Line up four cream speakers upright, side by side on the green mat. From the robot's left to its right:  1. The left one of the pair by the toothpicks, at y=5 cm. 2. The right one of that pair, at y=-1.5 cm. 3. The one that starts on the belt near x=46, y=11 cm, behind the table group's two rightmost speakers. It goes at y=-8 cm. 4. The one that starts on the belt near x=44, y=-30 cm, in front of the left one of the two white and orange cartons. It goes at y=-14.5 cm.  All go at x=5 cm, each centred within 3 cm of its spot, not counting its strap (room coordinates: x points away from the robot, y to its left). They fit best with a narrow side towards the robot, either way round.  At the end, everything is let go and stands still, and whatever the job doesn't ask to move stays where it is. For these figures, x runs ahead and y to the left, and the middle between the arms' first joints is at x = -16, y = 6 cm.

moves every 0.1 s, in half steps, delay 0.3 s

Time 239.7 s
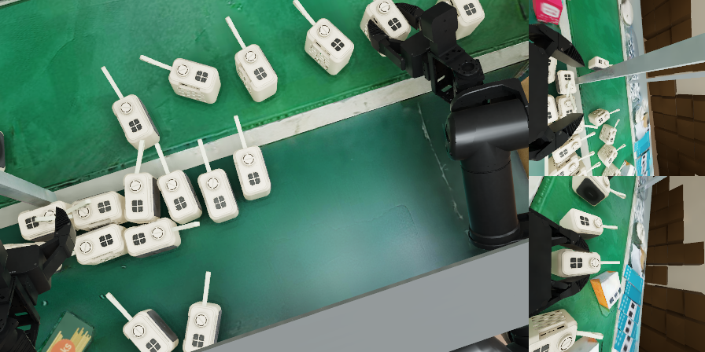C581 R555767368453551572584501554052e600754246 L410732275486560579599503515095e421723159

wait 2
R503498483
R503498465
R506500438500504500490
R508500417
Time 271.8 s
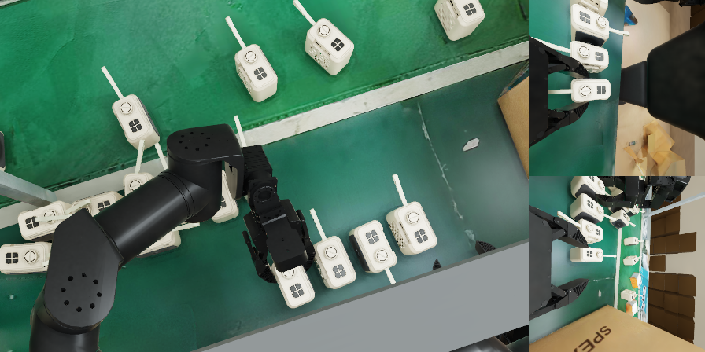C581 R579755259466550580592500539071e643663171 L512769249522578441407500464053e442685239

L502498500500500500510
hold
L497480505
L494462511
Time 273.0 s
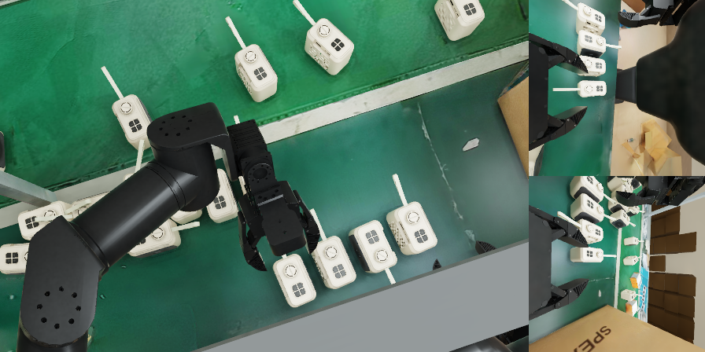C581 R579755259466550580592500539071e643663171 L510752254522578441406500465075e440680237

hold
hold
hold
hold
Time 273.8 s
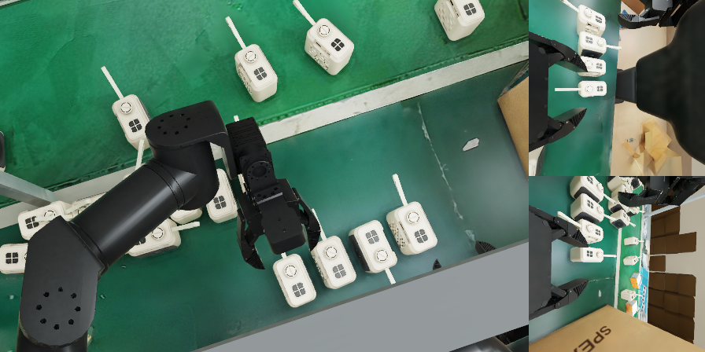C581 R579755259466550580592500539071e643663171 L510751255522578441406500465077e440679237

hold
hold
hold
hold
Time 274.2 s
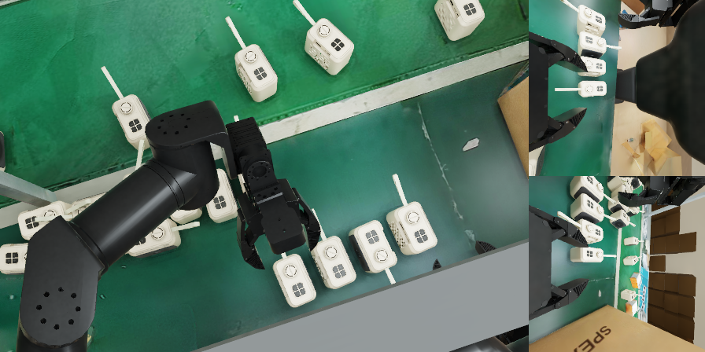C581 R579755259466550580592500539071e643663171 L510751255522578441406500465077e440679237

done
